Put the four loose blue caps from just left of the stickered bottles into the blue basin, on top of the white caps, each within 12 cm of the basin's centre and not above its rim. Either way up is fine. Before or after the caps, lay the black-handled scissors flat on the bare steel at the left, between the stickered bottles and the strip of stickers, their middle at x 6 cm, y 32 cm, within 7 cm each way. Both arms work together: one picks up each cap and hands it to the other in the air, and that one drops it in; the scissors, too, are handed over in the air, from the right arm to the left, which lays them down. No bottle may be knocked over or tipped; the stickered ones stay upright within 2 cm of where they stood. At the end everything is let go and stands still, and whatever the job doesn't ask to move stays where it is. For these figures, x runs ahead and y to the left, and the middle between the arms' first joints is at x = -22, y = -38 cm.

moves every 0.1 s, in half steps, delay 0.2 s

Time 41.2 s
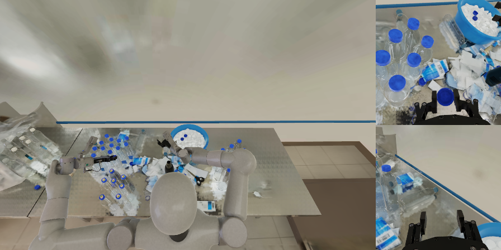C547 R451714425432520570567480571051e561664348 L383718389555560558583463459028e364692276

R424430431517474497500 L564410515506508481490
R426430432516474499500 L562412515506508481490
R428430434516476499500 L565412513506510481490
R428430432519476498500 L564414515506508483490
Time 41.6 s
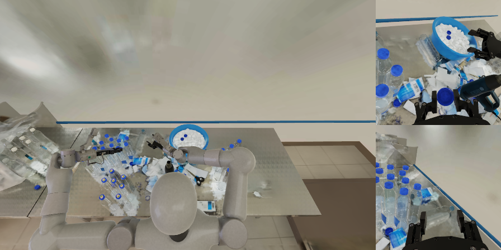C547 R435699411420513558553470579051e556657346 L398697392569547555572451451028e364688281

R426430432519476498500 L567414514506508483490
R428430434517476497500 L567414514506508483490
R456458458510486500500 L537450508504504491490
R485484485 L510486502
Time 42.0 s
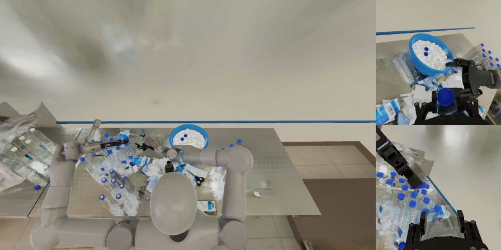C547 R420685397411508545538460583051e552653344 L412679395578534552561443445028e364685286

R496500497
R496500497
R499500496
R498500498
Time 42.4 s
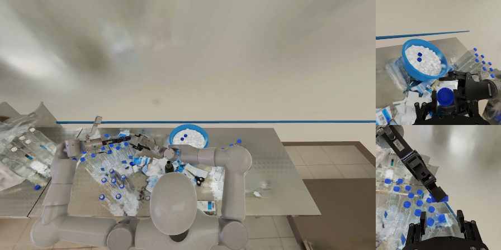C547 R418683396410507544537458583051e549651343 L414678395579533552561443444028e365683288

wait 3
R487490501495506487500
R473480503491512476500
R466464495491512474500
R470470496491512474500
R482478496497506485467e478488489
R493486496501500496467e496502501
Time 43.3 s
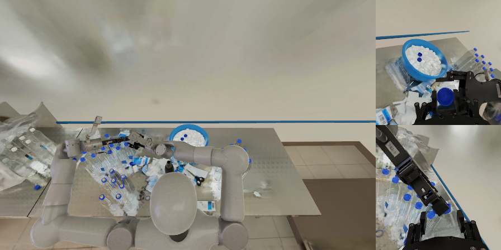C547 R414681397417526550537459583051e544646339 L414677395579533552561443444028e365683288

R502502502500500502478
R502502500500500500491
R502502500498500500491
R502502500498500500491
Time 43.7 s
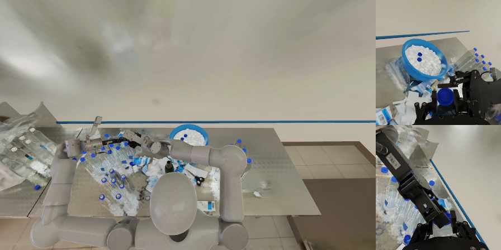C547 R412679396418528550536458583028e542644338 L414678395579533552561443444028e365683288

hold
hold
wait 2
L500500502500500500523
L500500502500500500523
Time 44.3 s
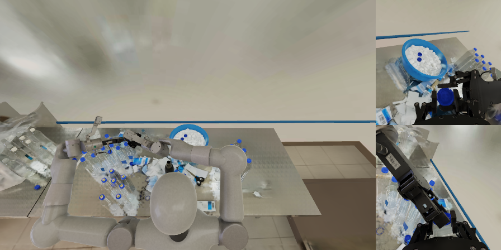C547 R412679396418529550536458583028e542644338 L414678395579533552561443444028e365683288

L500502500500500500517
hold
hold
hold
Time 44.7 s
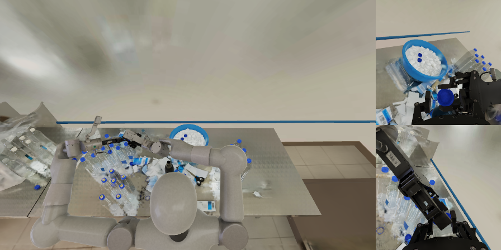C547 R413679396419529550536458583028e542645338 L414677395579533552561443444049e365683288

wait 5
R526516542493510505490e510512510
R602572648476532516490e538544534
R712662756456562524490e572586558
R665632681469546514490e553566540
R718688670467554512490e562582535
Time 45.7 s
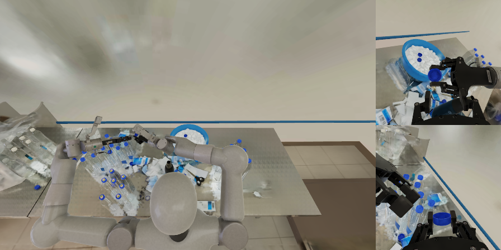C547 R432692423428530562557476578028e548651343 L414677395579533552561443444050e365683288

R649626609477536512490e542556523
R748718625468554506490e563584523
R655632569482534507490e538554512
R716690561476544499490e549568510
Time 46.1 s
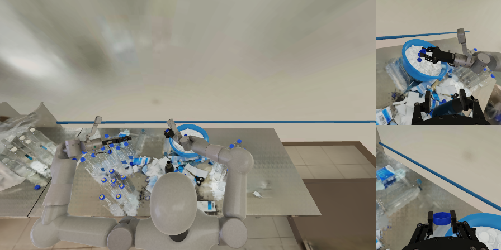C547 R464719447444536575578492562028e558664349 L414677395579533552561443444050e365683288

R672644538483536503490e538556506
R621606517486524497490e526538501
R522522501496504499490
hold
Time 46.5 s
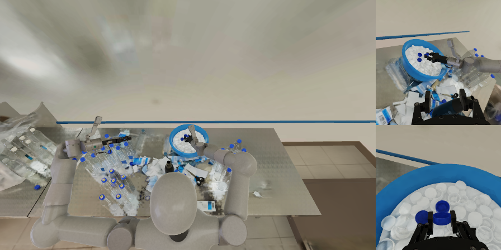C547 R502751458465547581592500539028e566675351 L414678395579533552561443444050e365683288

hold
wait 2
L493504503502498502500e500500500
L473514513505494503500e499504496
L444528523511490506500e498510489
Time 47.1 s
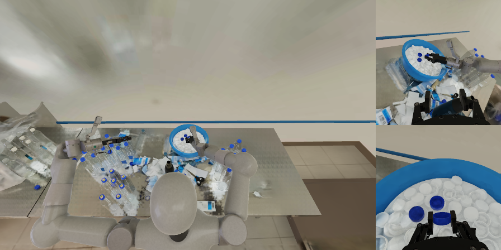C547 R502751458465547581592500539028e567676351 L413678395578533552561444444050e364684287

L417548528516484511500e498518481
L399568524519484516500e495522473
L388588509518486522500e496524469
L383610492515490528500e497526465
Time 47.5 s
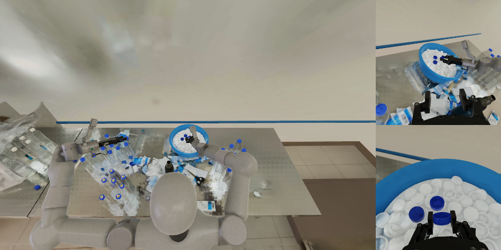C547 R502751458465547581592500539028e567676351 L401685400571533562569455444050e364686285

L386626470511496535500e500526461
L393642447506502540500e500526459
L405650425500510539500e502524460
L418654405492516537500e504522462
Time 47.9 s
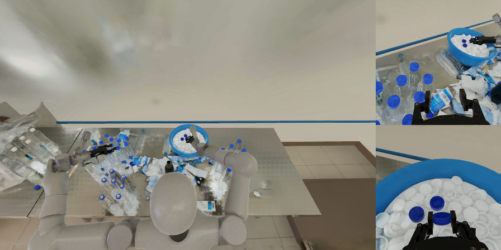C547 R502751458465547581592500539028e567676351 L375713395559544568580484442050e364692276

L428646393486518536500e505518464
L441630390483520531500e505516468
L454610397483518523500e505512475
L466580417485514515500e504508480
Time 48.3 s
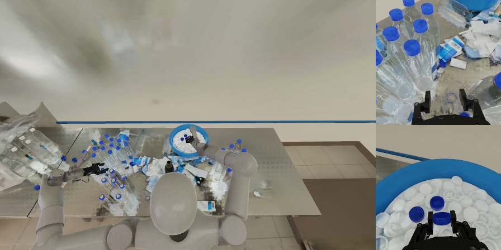C547 R502751458465547581592500539028e567676351 L361743373553564555572500431050e365696269

L480548449490508508500e502506490
L491516482e501502496
L496502497
hold
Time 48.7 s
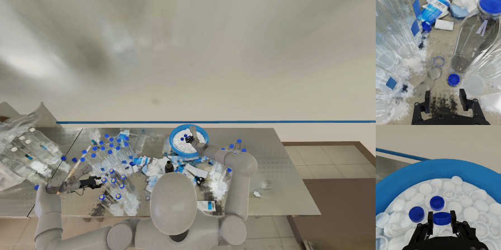C547 R502751458465547581592500539028e567676351 L356754362552572547567500426050e365697266

L498498502
L498496502
L498496502
hold
hold
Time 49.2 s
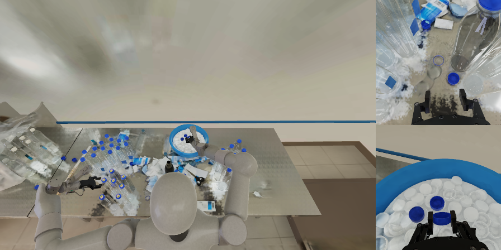C547 R502751458465547581592500539028e567676351 L356755362552572547567500426050e365697266

hold
L505510505
L510520510
L514526511
L518524514
L512516509
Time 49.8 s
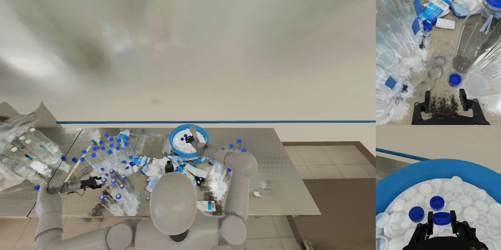C547 R502751458465547581592500539028e567676351 L357757363551571548568500427050e365697267

L512518509
L514522513
L518524512
L518524512
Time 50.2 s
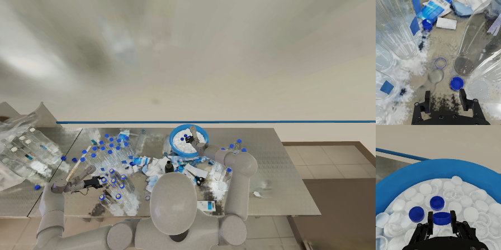C547 R502751458465547581592500539028e567676351 L359760365551571548568500427050e365696268

L512518509
L512518509
L514522511
L516526511
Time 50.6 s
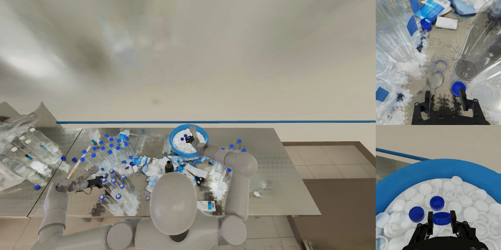C547 R502751458465547581592500539028e567676351 L361764368552571547568500427050e364695270

L516526511
L513518507
L506520501
L504526501
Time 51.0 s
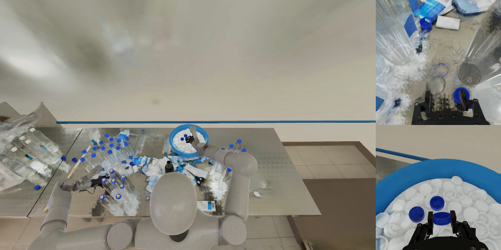C547 R502751458465547581592500539028e567676351 L364769370552571547568500426050e364694273

L500522500
L493512507
L483508515
L481508514
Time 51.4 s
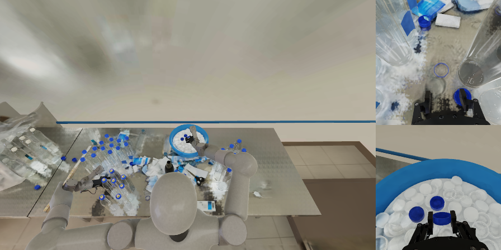C547 R502751458465547581592500539028e567676351 L364771371552571548568500426050e364693276

L481508512
L479508514
L479510512
L481510512
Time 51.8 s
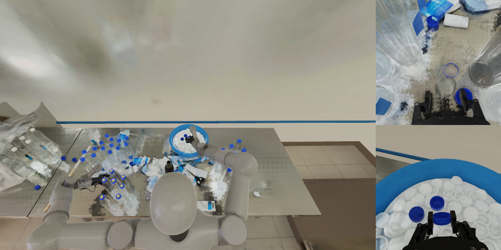C547 R502751458465547581592500539028e567676351 L361771375552570548568500426050e364691283

L479508514
L481508512e508484551
L489492504e503480523
L493472496497502505500
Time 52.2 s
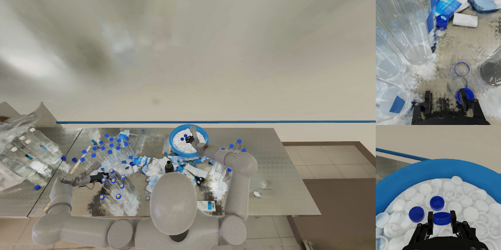C547 R502751458465547581592500539028e567676351 L357771379553570549568500427050e364689289

L522450474
L549438453502498498500
L541450480507496495500
L518466512511498496500
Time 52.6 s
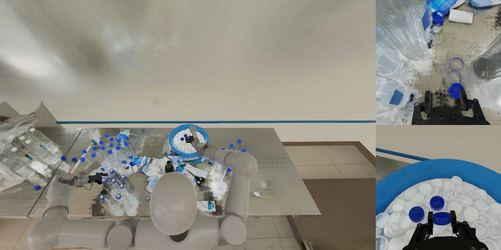C547 R502751458465547581592500539028e567676351 L358767373550575544567498426050e364689284

L503492505
hold
hold
L504498503
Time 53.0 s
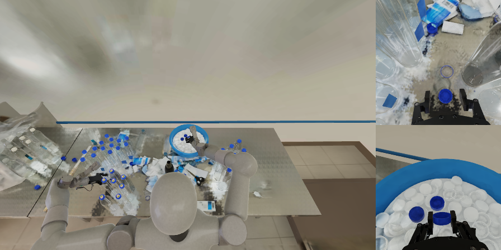C547 R502751458465547581592500539028e567676351 L361762372551572547569500427050e364697273

hold
hold
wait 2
R500500500500500500524 L500512500500500500495
R500500500500500500524 L500524500500500500495
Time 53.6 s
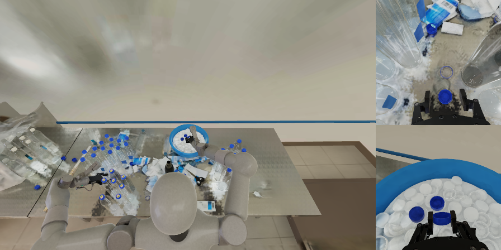C547 R502751458465547581592500539028e567676351 L362762372551572547568500427050e364697273

R500500500500500500518 L499532496
R500500500500500500505e521526498 L499532496
Re525530497 L499532496
R506508499 L499532496
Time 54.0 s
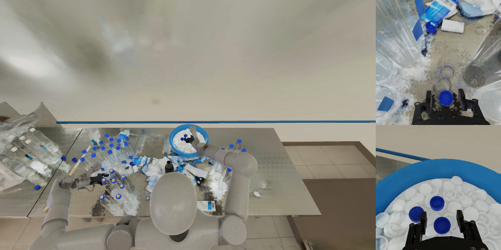C547 R502750458465547581592499540050e567676351 L362766373551571548568501427046e364695275

R502504500 L499534496
L499530496
L497520493498500500471
Re513516499 L497508495498500500471
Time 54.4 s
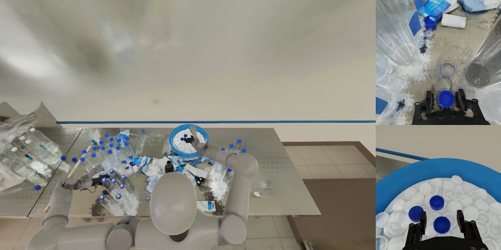C547 R502751458465547581592500540051e569679350 L363772373551571548568500427046e364693278

Re513514499 L496504497498498502482
L496504497498498500490
L498502498500500500490
L497504495498500502490
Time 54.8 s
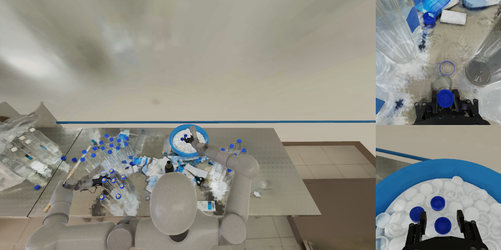C547 R502751458465547581592500539051e570680350 L363773373551572548568500427028e364692279

R466472475508492502500 L498458508499494494490
R433446449514484503500 L499414516499490487490
R415430437514480503500 L504388542503484478490
R416426440516480501500 L509388553502480472490
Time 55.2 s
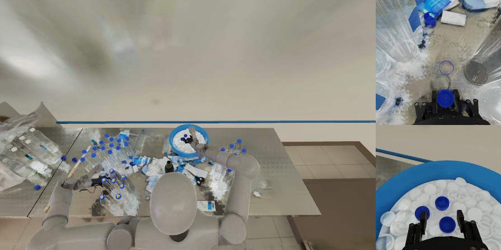C547 R496747453461543581590499544051e571678350 L362766373552571547571495429028e364693278

R415426439516480501500 L515394546500482471490
R415428437516480503500 L524394544499484473490
R411426437516478503500 L533394539501486474490
R411430435516478501500 L544394536501490474490
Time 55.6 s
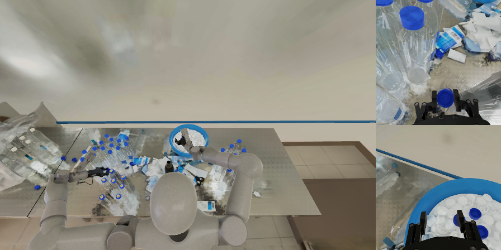C547 R482735442451535580584495554051e571673348 L364747381558561554577481439028e364693277

R411428435516480501500 L551396531501494476490
R411428435516480501500 L554398527500496480490
R411428435516478501500 L558400524500498482490
R411428435516478503500 L563402523500498482490
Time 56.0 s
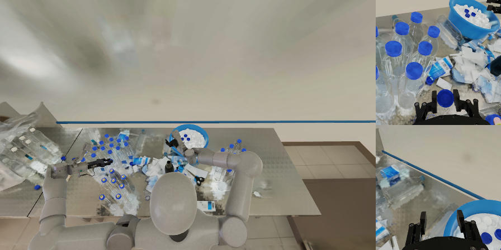C547 R465721430440526575576490564051e568667347 L373727388564551558576466445028e364692278

R413428435516478503500 L567404520499500484490
R412430433516478501500 L570406515501502486490
R412430433516480501500 L573408513501504486490
R412430431516480501500 L575410512499506487490
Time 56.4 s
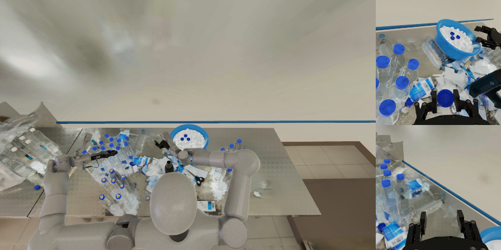C547 R446706416428517567565482574051e562661347 L388705392570541558571454447028e364689280

R412430431518478502500 L578414510498506489490
R414430431518478502500 L578416508498506489490
R414430433516480501500 L581420504498508491490
R414430433516480501500 L583420503497508493490
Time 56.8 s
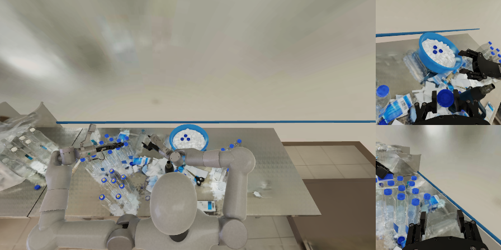C547 R431694405420509559556475579051e556657346 L401690395575536556565447446028e364684283

R447458458510486502500e476496499 L549452500498506498490
R481486484504494501500e495506503 L515486499
hold
hold
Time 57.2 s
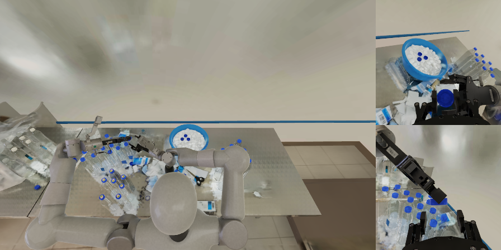C547 R418684395414504550547469583051e550654345 L414678395579533552561443444028e365678286

R500496498
R500496498
hold
hold
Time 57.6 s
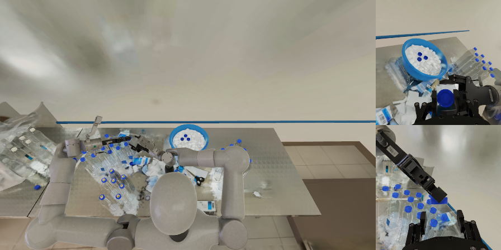C547 R418683395414504550547469583051e550655345 L414678395579533552561443444028e365678286

hold
R487492501492506488500
R477484503486510477500
R468468497489508475500
R472472498489508475500
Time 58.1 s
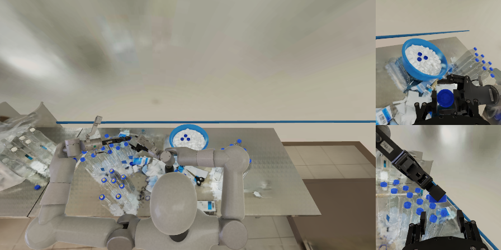C547 R416684396417515553548470583051e548652344 L414677395579533552561443444028e365678286

R482480496495504487467
R491484496500500498467
R498498500500500498478
R500498500500500498491
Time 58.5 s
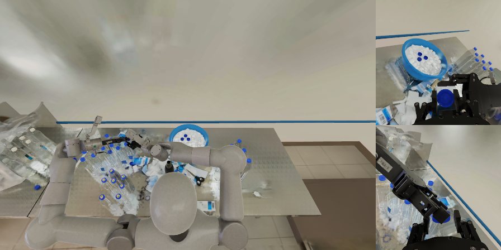C547 R413680395421527555547469583034e543647340 L414677395579533552561443444028e365678286

R500498500500500500491e501508504
R500498502500500500491e501508506
hold
hold
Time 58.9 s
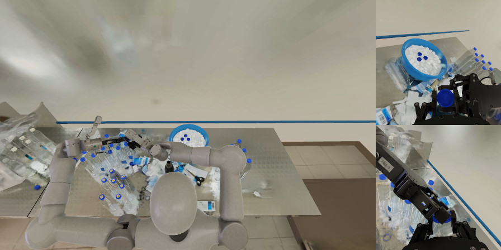C547 R413680395421527555547469583028e543648341 L414677395579533552561443444028e365678286

hold
hold
L500500500500500500523
L500500500500500500523
L500500500500500500517
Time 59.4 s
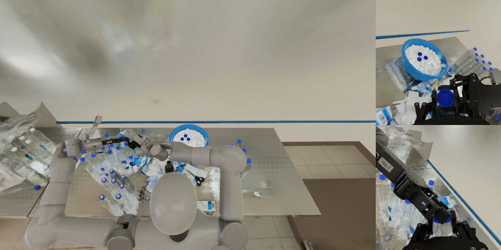C547 R413680395421527555547469583028e543648341 L414677395579533552561443444030e365678286

hold
hold
hold
hold
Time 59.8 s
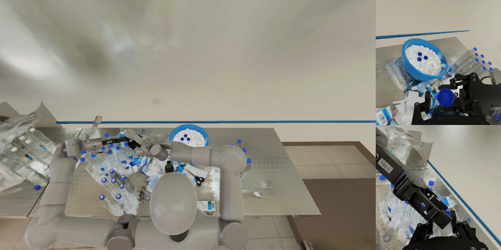C547 R413680396421527555547469583028e544649342 L414677395579533552561443444050e365678286

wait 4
R514512530495506503490e505508507
R561546611485524511490e518532522
R632602709472544517490e537562540
R708668768463560519490e551590549
R647622669478540510490e534562532
R682654654480544506490e537572528
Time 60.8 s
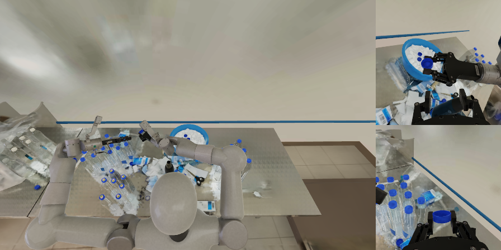C547 R431692424431528567566485574028e547656346 L414677395579533552561443444050e365678286

R760704676478560510490e547594528
R709672625481546502490e537572520
R689656576486536499490e531564510
R705648567492538498490e531566506
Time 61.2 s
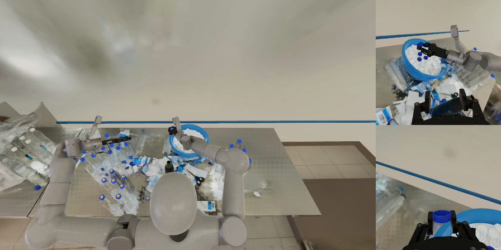C547 R473726458456536582588499547028e556671352 L414677395579533552561443444050e365678286

R688640547491534494490e532558505
R575562513495512497490e512526500
R512512502
hold
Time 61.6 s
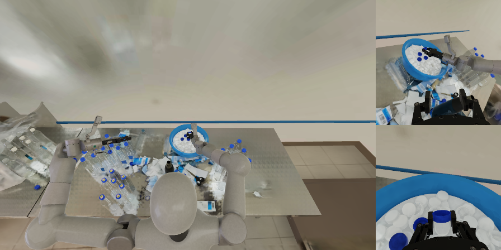C547 R506751469475541588596500527028e561682353 L414677395579533552561443444050e365678286

hold
hold
R500498500502500500524
R500498500502500500524
R500500500500500500518
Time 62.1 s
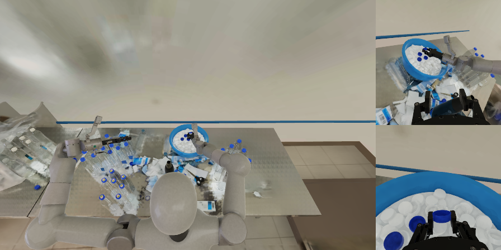C547 R507751469475541588596500527030e561683353 L414677395579533552561443444050e365678286

R502500500500500500505
hold
hold
hold
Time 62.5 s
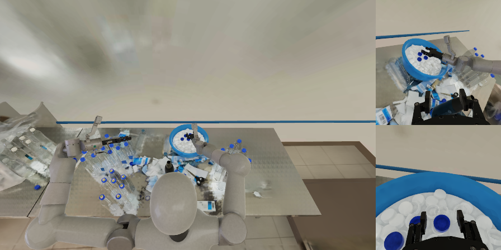C547 R507751469475541588596500527051e562681353 L414677395579533552561443444050e365678286

R500460500
R500420500
R499390504
R499388504e532466484
R500392502e532472484
R502396502
